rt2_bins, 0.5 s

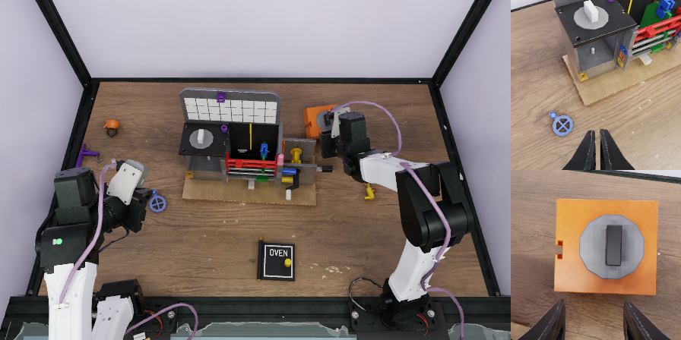R 470 -189 87, 78 14 -61, 19 -98 1, 37. L 205 250 239, 68 -41 -60, -48 -87 5, 3. Camera -178 25 979, 51 -1 -86, 0 -100 1

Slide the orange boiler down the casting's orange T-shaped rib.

0 128 128 129 128 127 129 155 136 154 140 114 102 112 250
